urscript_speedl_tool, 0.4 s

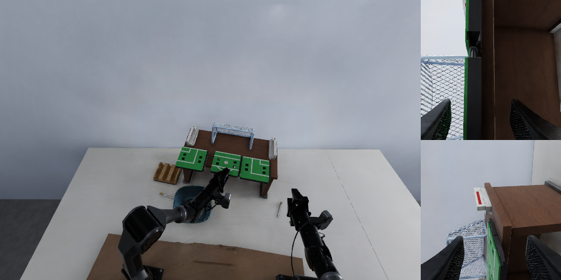R 336 738 358, 3 19 98, -1 98 -19, 53. L 79 773 478, 63 3 77, -3 100 -1, 54. Camera 987, 1 75 66, 100 -1 0

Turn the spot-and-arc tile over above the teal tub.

speedl(in_tool([-0.002, -0.001, -0.001, 0.00, -0.01, 0.00]), a=5) # right
rq_move(117) # right
speedl(in_tool([-0.018, -0.002, -0.002, -0.01, -0.03, -0.01]), a=5) # left
rq_move(117) # left
